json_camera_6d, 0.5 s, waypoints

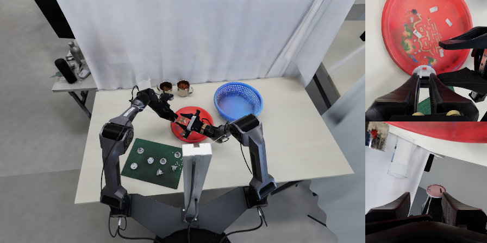R -13 -12 1013, -84 -36 40, -46 87 -19, 48. L -58 -15 1013, 45 45 77, 75 28 -60, 16. Camera 972, 0 -53 -85
{"right": {"position": [-0.013, -0.012, 1.013], "rotation": [0.280, 0.348, 0.895, -0.461, 0.866, -0.192], "gripper": 0.048}, "left": {"position": [-0.058, -0.015, 1.013], "rotation": [0.482, -0.851, 0.208, 0.750, 0.278, -0.600], "gripper": 0.016}}

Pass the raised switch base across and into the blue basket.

{"right": {"position": [-0.018, -0.010, 1.015], "rotation": [0.279, 0.342, 0.897, -0.452, 0.871, -0.192], "gripper": 0.047}, "left": {"position": [-0.053, -0.028, 1.010], "rotation": [0.457, -0.867, 0.199, 0.742, 0.248, -0.624], "gripper": 0.000}}
